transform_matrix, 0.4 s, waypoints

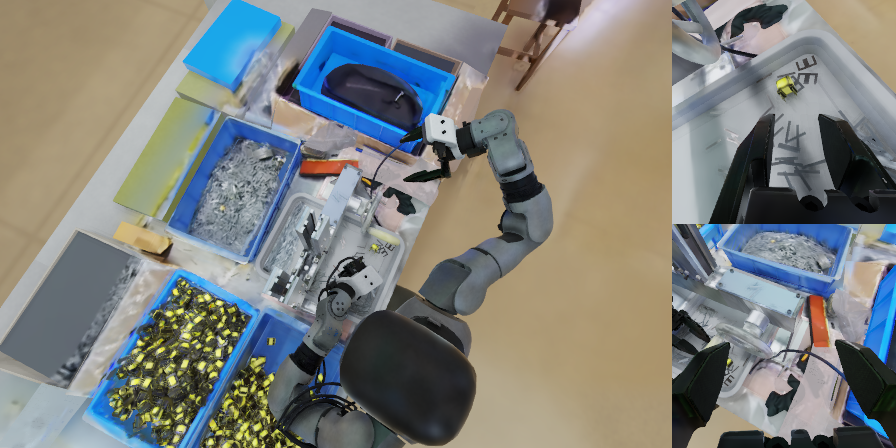R 173 -341 263, 68 43 -59, 52 -85 -3, 82. L 139 -141 52, -11 -80 -59, -90 34 -29, 33. Camera 146 -6 853, 13 -23 -96, -86 -50 0
right matrix: 0.514 0.518 0.684 0.173 0.288 -0.855 0.432 -0.341 0.808 -0.025 -0.588 0.263; gripper: 0.082
left matrix: -0.433 -0.895 -0.105 0.139 -0.500 0.336 -0.798 -0.141 0.750 -0.293 -0.593 0.052; gripper: 0.033

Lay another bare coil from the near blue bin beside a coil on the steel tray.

right matrix: 0.514 0.518 0.683 0.173 0.288 -0.855 0.432 -0.341 0.808 -0.025 -0.589 0.263
left matrix: -0.763 -0.619 -0.188 0.140 -0.408 0.686 -0.602 -0.034 0.502 -0.382 -0.776 0.101
